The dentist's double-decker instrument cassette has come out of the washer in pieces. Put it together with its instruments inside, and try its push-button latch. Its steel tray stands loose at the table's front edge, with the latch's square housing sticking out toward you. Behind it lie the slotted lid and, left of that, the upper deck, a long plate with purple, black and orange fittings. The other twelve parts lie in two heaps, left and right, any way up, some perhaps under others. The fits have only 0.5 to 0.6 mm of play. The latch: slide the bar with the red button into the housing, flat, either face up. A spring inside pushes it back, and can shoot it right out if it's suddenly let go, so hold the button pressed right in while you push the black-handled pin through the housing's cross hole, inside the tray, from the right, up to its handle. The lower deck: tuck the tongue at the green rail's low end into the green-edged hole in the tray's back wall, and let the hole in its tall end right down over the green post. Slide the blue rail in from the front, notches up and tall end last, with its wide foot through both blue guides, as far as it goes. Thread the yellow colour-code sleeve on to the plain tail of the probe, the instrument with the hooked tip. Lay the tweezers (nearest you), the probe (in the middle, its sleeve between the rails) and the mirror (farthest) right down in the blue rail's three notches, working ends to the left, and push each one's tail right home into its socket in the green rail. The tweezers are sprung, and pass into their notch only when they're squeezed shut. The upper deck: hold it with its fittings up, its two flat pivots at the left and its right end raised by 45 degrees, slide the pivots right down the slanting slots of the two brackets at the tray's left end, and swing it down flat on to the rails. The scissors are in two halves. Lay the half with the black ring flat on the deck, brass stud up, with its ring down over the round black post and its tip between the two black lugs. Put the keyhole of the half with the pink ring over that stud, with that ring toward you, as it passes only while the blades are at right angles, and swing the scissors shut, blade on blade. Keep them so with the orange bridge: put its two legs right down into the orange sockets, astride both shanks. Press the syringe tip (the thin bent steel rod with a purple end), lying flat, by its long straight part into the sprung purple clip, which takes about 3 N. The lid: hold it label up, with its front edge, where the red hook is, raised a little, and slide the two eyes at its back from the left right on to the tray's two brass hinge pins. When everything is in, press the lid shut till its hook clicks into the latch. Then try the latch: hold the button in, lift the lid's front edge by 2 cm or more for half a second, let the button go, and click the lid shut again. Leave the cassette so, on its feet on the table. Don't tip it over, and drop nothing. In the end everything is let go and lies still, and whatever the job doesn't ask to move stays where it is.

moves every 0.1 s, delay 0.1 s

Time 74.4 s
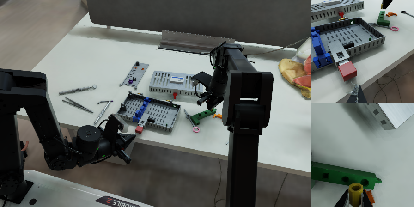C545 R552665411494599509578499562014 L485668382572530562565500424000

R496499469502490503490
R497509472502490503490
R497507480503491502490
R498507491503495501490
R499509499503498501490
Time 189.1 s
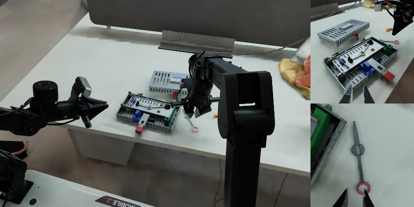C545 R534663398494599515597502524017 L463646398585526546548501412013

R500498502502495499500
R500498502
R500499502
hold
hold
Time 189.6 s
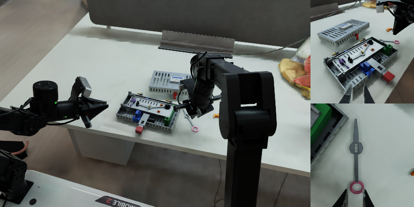C545 R535663398494599516595500532017 L463646398585526546548501412013

hold
hold
R498508502500499500500
R497515504500498500500
R497519504499497500500
R498517502
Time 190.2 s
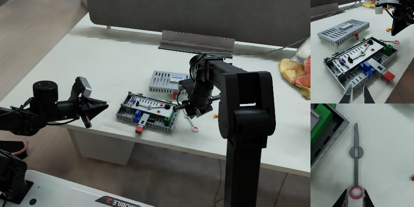C545 R534666400494598517594500534017 L463646398585526546548501412013

R498513502
R498512501
R498513501
R499512500
R499510500
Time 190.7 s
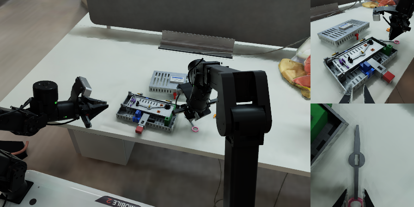C545 R534670401494598517594499535017 L463646398585526546548501412013

R499510500
R499511500
R499509500
R499506499
R499504499
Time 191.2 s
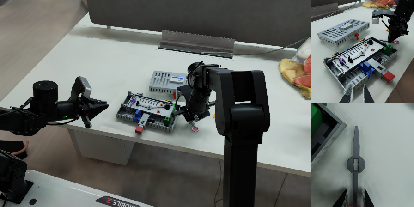C545 R534673401494598517594499535017 L463646398585526546548501412013

R499504499
R499504499
R499504499499500500483
R499503499499500500483
R499502499500500500494
R500501499
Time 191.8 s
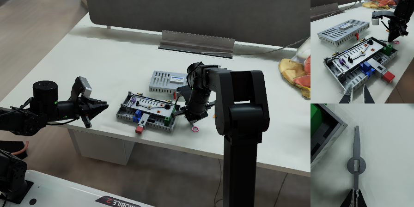C545 R534673401494598516593500536004 L463646398585526546548501412013

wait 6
R500493500
R500485500
R492469500499503501496
R483456502500506501496
R461458504500518501496
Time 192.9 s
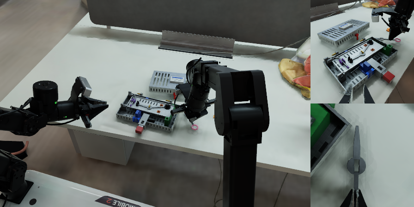C545 R532668401494599515594500534004 L463646398585526546548501412013

R445467504498530501496
R435482504497538501496
R437491503498543500496
R444497504500539499496
R447500505502533499496
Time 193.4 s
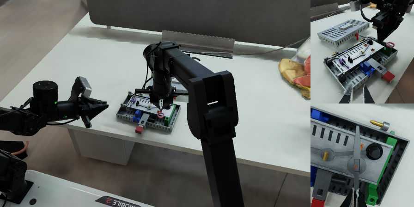C545 R503658404500599516600502490004 L463646398585526546548501412013

R472507503502521499496
R495513501501511499496
R507507503501505499496
R506499506503502499496
R503495504
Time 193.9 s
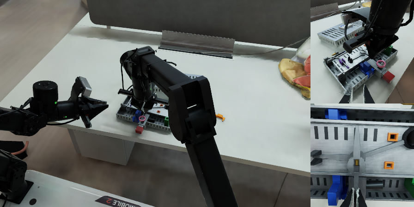C545 R492663404504599515595501468004 L463646398585526546548501412013

R502495502
R502494501
R502494501
R502494501
R501495501
R501496502
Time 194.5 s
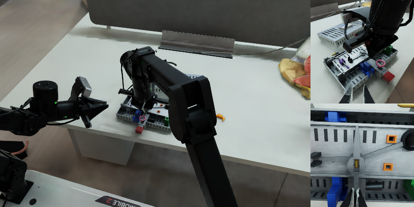C545 R493663405505599516595501468004 L463646398585526546548501412013

R501497502
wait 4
R499501500
R499503500
R499503500
R499504500
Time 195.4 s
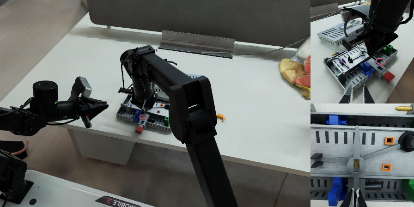C545 R493662405505598517595501468005 L463646398585526546548501412013

R499505500
R499505500
R499505501
R499506501
R499506501
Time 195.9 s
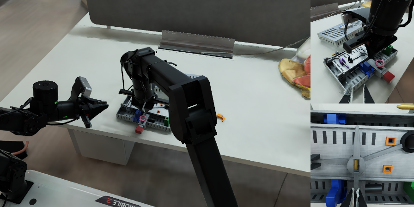C545 R493664405505598517595501468005 L463646398585526546548501412013

R499506500
R499505500
R499503500
hold
hold
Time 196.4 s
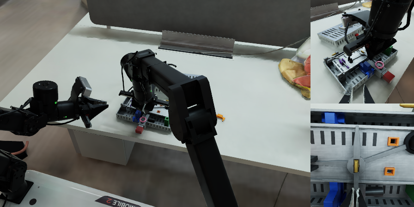C545 R493665405505598517595501468005 L463646398585526546548501412013

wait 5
R501501500500498500496
R502501500500495500496
R502500500499494500496
R502500499499493500496
R502500499499492501496
R502500499499491501496
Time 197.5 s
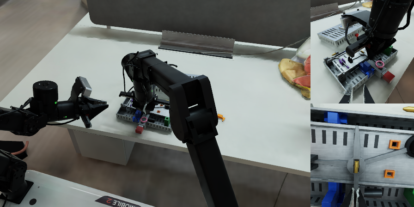C545 R493666405505598518597500474005 L463646398585526546548501412013

R502500499499490501496
R503500499499490500496
R503500499499489500496
R503500499500488501496
R503500499500487501496
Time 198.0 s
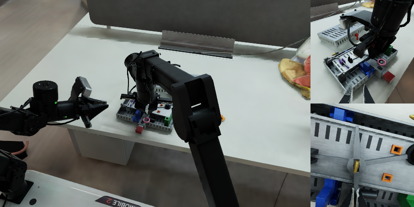C545 R495666405502598517599500488005 L463646398585526546548501412013

R503500500499487501496
R504500500499485500496
R504500500500484500496
R504500500500484500496
R504500500500484501496
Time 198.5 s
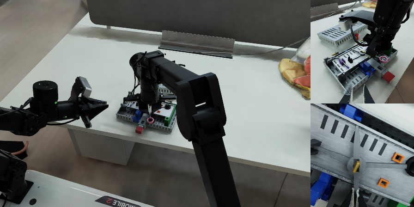C545 R497665405499598517600500509005 L463646398585526546548501412013

R504500500500484501496
R504500501500484501496
R504500501500484500496
R504500501500484500496
R504500502500484500496
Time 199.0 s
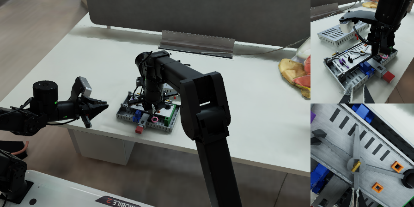C545 R499666405495598517595500532005 L463646398585526546548501412013

R504500502499484501496
R503500501499483501496
R503501501499483500496
R503502502499484500496
R503502502499484500496
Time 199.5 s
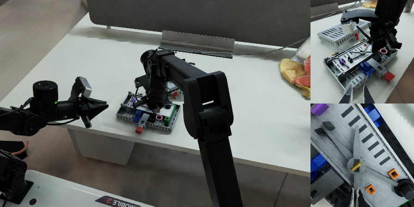C545 R501665406491598515584499554005 L463646398585526546548501412013

R503502502499484501496
R503502502499484501496
R502502502499484501496
R502502502499485501496
R501502502499486501496
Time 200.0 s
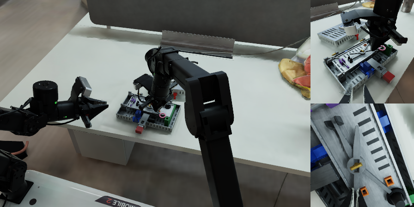C545 R502665408488599513570499572005 L463646398585526546548501412013

R501502502499486501496
R501502502499487501496
R501502501499487501496
R501502501499488501496
R500502501499490501496
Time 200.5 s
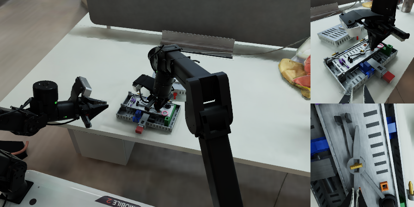C545 R503665409487599510554499584005 L463646398585526546548501412013

R500503501499491501496
R500503501499492501496
R500502501499492501496
R500502501499492501496
R500502501499492502496
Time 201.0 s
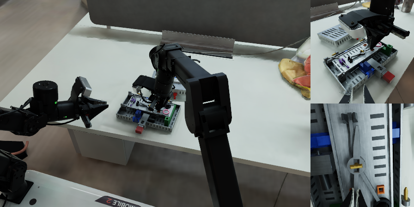C545 R504665410486599509543498590005 L463646398585526546548501412013

R499502501498492502496
R500502501498492502496
R500502500499492501496
R499502500499495501496
R499502499
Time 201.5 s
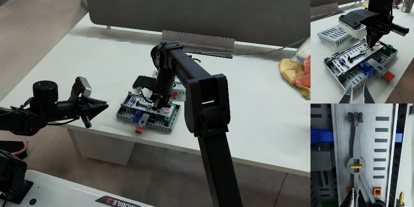C545 R504665411485599507533499594005 L463646398585526546548501412013

R500502499
R500502499
R499502499
R499502499
hold
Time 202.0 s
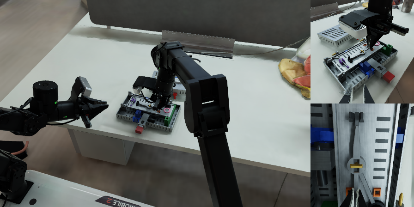C545 R504665411485599506532499595005 L463646398585526546548501412013

hold
hold
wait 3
R499500500500500500514
R499500500500500500509
R499500500500500500506
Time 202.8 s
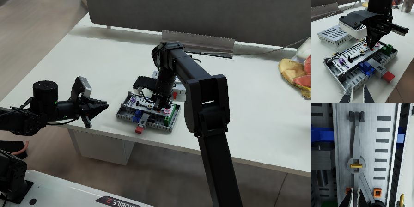C545 R505665411484599506532500595010 L463646398585526546548501412013

hold
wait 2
R501490499
R503480498
R515477496505509499506
R526479494509518498506
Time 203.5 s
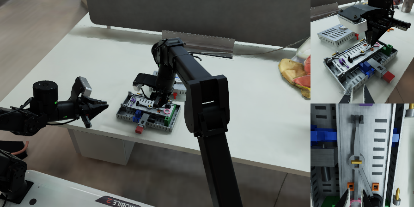C545 R505662410484599506533500594014 L463646398585526546548501412013

R536488498517530497511
R541498502522538497508
R543505503525542499515
R542504505527542501511
R542502506529542504513
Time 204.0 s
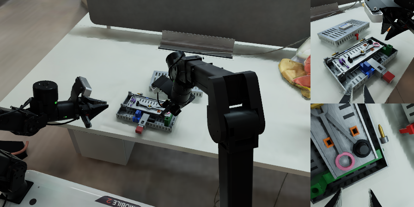C545 R522662404498594533572479566033 L463646398585526546548501412013

R541501506529541505508
R542500505530541507511
R541499504531540509508
R542498502532539511506
R542497501533538512500
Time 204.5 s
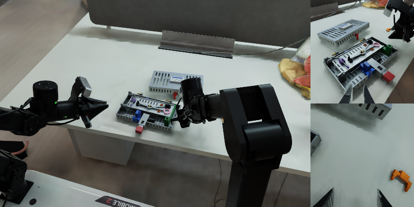C545 R540667402520576562596473502049 L463646398585526546548501412013

R542496501535536513500
R541496500536535513500
R527495502525523508500
R513491503513512504500
R504491504506505501500
